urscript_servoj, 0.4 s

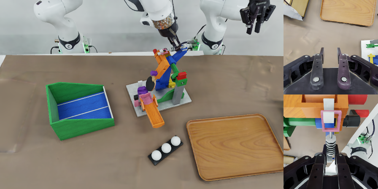R joints 42 3 10 -109 25 125 114, 322 136 243, -14 42 -90, -95 -30 1, 16. L joints -33 -60 12 -144 22 103 -35, 332 421 340, 33 9 -94, 25 -97 -1, 31. Camera 1030 -45 896, -58 3 -82, 2 100 2
servoj([0.7275, 0.0566, 0.1739, -1.9037, 0.4288, 2.1833, 1.9934]) # right
rq_move(208) # right
servoj([-0.5832, -1.0465, 0.2102, -2.5204, 0.3850, 1.7967, -0.6165]) # left
rq_move(164) # left

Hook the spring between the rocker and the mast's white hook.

servoj([0.7249, 0.0506, 0.1752, -1.9065, 0.4376, 2.1846, 1.9868]) # right
rq_move(172) # right
rq_move(163) # left
